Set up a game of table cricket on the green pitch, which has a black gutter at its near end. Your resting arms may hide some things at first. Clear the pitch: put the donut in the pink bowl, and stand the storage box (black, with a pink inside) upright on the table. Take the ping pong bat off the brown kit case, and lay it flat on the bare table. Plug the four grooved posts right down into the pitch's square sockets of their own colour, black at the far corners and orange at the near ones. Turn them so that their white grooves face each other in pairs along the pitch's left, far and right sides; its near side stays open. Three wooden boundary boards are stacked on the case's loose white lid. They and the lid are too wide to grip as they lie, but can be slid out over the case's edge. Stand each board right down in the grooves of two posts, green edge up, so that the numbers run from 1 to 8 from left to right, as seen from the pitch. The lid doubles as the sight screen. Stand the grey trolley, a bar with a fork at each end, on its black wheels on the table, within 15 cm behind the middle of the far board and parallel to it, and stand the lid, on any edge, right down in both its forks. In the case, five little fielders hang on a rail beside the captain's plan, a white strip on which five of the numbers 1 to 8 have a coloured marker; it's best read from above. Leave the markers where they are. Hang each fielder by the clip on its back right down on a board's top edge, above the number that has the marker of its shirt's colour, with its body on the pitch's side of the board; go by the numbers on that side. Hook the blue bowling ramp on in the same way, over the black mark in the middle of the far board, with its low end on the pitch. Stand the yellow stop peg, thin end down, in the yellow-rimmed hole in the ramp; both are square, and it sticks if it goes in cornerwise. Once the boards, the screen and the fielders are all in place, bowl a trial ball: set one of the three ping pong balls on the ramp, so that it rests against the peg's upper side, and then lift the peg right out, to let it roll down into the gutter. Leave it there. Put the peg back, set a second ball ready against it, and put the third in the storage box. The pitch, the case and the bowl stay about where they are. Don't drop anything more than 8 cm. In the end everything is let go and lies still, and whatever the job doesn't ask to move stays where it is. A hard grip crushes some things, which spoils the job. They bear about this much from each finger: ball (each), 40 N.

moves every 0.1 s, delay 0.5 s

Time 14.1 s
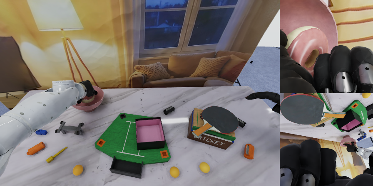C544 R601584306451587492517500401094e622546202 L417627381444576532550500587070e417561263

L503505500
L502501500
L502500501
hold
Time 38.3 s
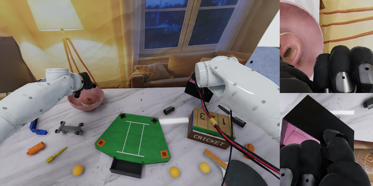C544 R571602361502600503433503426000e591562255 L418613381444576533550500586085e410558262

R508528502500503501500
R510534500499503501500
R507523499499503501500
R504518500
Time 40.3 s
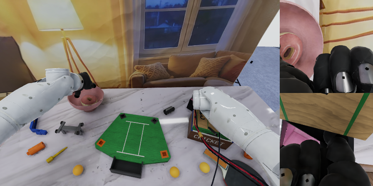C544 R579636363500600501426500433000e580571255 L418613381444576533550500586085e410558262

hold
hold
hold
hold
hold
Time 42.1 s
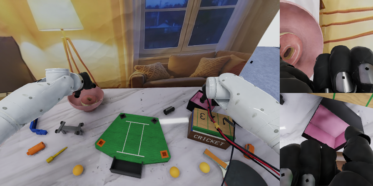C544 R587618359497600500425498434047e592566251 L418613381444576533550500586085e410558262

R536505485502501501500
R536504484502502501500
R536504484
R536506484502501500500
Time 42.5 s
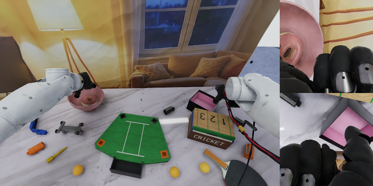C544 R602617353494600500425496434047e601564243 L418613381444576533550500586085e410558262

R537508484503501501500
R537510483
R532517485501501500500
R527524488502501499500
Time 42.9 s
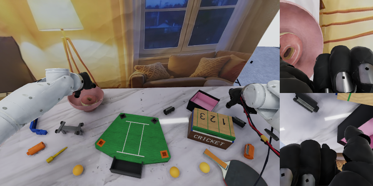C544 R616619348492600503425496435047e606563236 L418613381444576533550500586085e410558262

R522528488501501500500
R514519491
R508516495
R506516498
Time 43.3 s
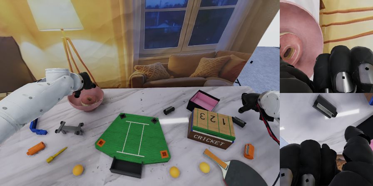C544 R628622343491599508425498434047e610562230 L418613381444576533550500586085e410558262

R505517497501500500500
R504514497
R503513496
R503510497
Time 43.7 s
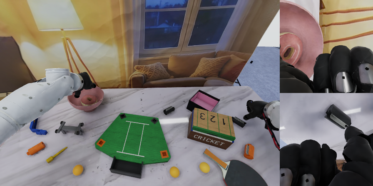C544 R635631340491599509424499435047e609564228 L418613381444576533550500586085e410558262

R503509498
R502508498
R502508499
R502507499
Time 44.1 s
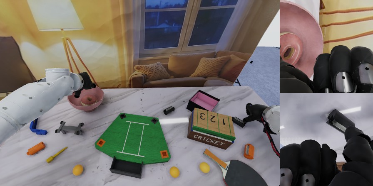C544 R636636339491599510424500435047e608566229 L418613381444576533550500586085e410558262

R502505499
hold
hold
hold
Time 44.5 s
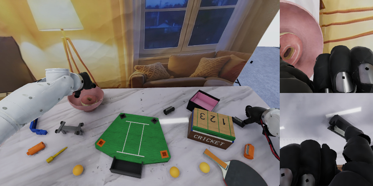C544 R637639339491599510424500435047e607567230 L418613381444576533550500586085e410558262

hold
R499507500500501499500
R499512500
R498514500500502500500
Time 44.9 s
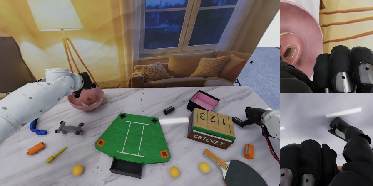C544 R637640338491599510424500435047e606568231 L418613381444576533550500586085e410558262

R500507500
R499506500
R500506501
R499508500500501500500
R500507500
R500508500499502500500
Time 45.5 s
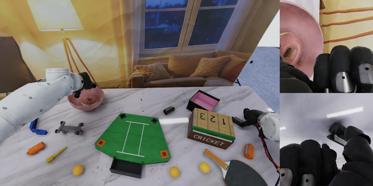C544 R637645339492599510423500436047e604569232 L418613381444576533550500586085e410558262

R500506500
R499503501
hold
hold
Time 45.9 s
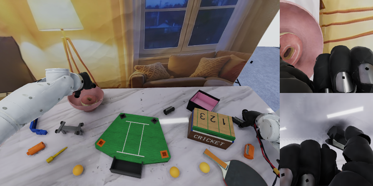C544 R636647339492599511422501437047e603570233 L418613381444576533550500586085e410558262

hold
hold
R500500500500500500460
R500500500500500500460
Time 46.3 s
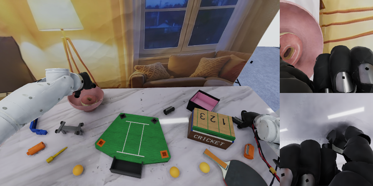C544 R636649339492599510421500438047e601571234 L418613381444576533550500586085e410558262

R500500499500500500475
R500500499500500500476
R500500500500500500476
hold
hold
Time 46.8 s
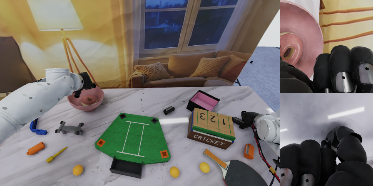C544 R636649339492599510421500438028e601571234 L418613381444576533550500586085e410558262

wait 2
R497478499500499499490
R493455498499498499490
R483444498499496499490
R474447496497494498490
R466452494496493498490
R465453494497493498490
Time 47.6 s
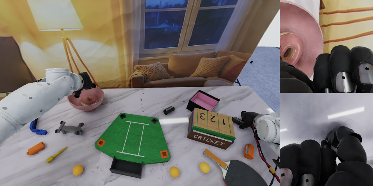C544 R636647338492599509421499438028e603569232 L418613381444576533550500586085e410558262

R465465494497493498490
R467476494497494498490
R467481494497494498490
R479487497499496499490
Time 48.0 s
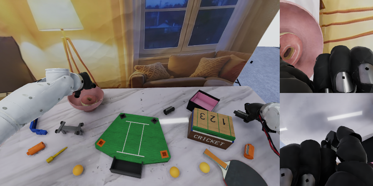C544 R627626336494600503425498434028e611562226 L418613381444576533550500586085e410558262

R478491497500496499490
R471492493498496498490
R463491492497495498490
R475493496499496499490
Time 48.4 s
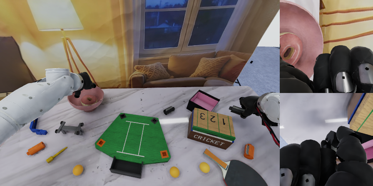C544 R614615333497600498431496428028e615557223 L418613381444576533550500586085e410558262

R474496496500496500490
R468497493500496499490
R461496492499495499490
R473497495499497500490
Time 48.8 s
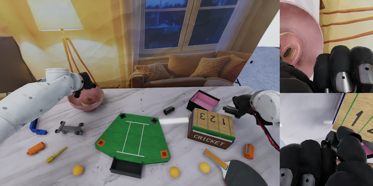C544 R604611331500600495434496425028e615556224 L418613381444576533550500586085e410558262

R474498495500497501490
R468498493501497500490
R460499491500496500490
R473499495
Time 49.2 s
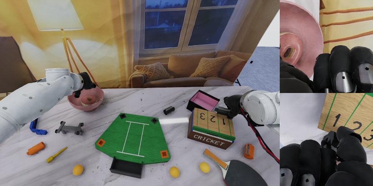C544 R592610328501600494438496422028e615557225 L418613381444576533550500586085e410558262

R474498495
R469498493502499500490
R459499491502497501490
R473499494
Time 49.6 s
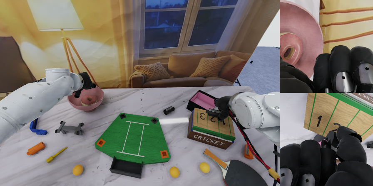C544 R581610325502600494440496420028e613559227 L418613381444576533550500586085e410558262

R474499495e489514504
R469499493502499501490e486517505
R459501490502499503490
R474501493
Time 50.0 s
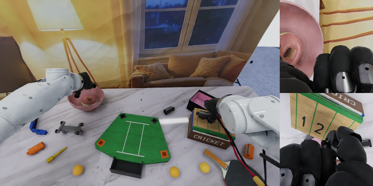C544 R570609323502600495442497419028e610562229 L418613381444576533550500586085e410558262

R473503494501499502490
R469503493502500502490e481520503
R460506490502500503490e475526502
R473505492501500503490
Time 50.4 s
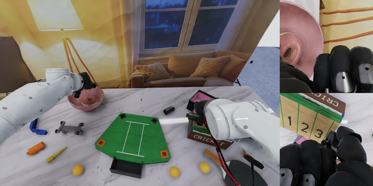C544 R559609320501600498442499419028e606567232 L418613381444576533550500586085e410558262

R475508492501500503490
R471511492502502502490
R463516489501501503490e467529493
R476511493e472527487
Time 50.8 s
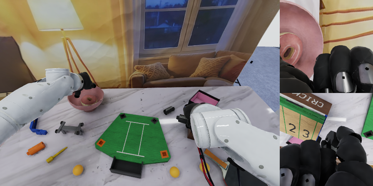C544 R547610318499600501441500419028e600572234 L418613381444576533550500586085e410558262

R480519491499502503490
R480523494501503503490
R474529492501502503490e469523480
R484519494e472521479
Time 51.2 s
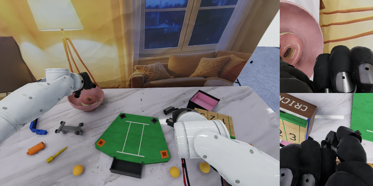C544 R536613316497600505440502420028e592579234 L418613381444576533550500586085e410558262

R485523492499502503490
R485527496501503502490
R482531493500502502490e471515478
R486522494e472514476
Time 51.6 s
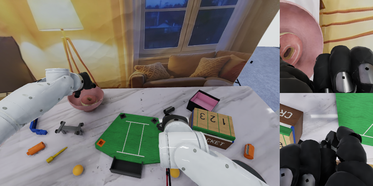C544 R528621314494600507438502422028e583587229 L418613381444576533550500586085e410558262

R493520495
R497519498500502501490
R497518498e480506483
R497515498e478507481
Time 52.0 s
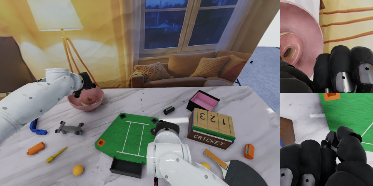C544 R521631312492599509436502423028e573593222 L418613381444576533550500586085e410558262

R497513497
R499510498
R498507500e486502489
R498507499e483503487
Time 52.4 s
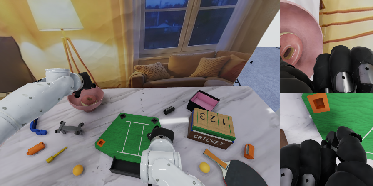C544 R519638312492599509436501423028e566596216 L418613381444576533550500586085e410558262

R498509498
R500508499500501501490
R500504500
Re491501494
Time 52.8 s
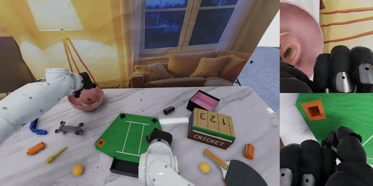C544 R518642311491599509436501424028e560598212 L418613381444576533550500586085e410558262

Re491501494
hold
hold
hold
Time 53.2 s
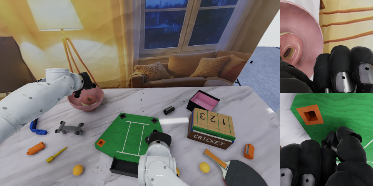C544 R518645311490599508435500424028e557598209 L418613381444576533550500586085e410558262

hold
R499500500500500500526
R500500500500500500526
R500500500500500500518
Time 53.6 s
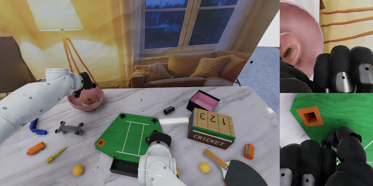C544 R518645311490599508435500424028e555598207 L418613381444576533550500586085e410558262

hold
hold
hold
hold
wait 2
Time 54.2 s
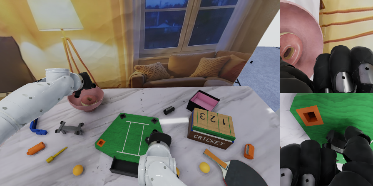C544 R518645311490599508435500424047e555598207 L418613381444576533550500586085e410558262

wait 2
R500483500501497499500
R500466500503494498500
R499469501506489496500
R499481501508484495500
R500489499507483494500
R501490498507484493500
R500492499507483493500
R500495498507483493500
